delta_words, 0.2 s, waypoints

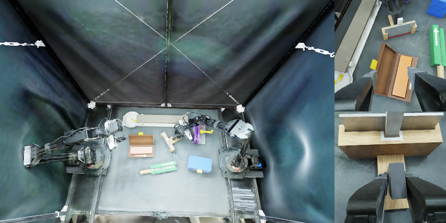R 77 1184 382, -67 67 -31, -47 -6 88, 16. L -220 940 317, 72 65 25, 32 1 -95, 40. Camera 1239, 1 90 44, 100 -2 0

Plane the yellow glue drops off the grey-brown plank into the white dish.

R right 6 down 2 away 6 tipnear 1 cw 1 open 24 L tipaway 0 close 40
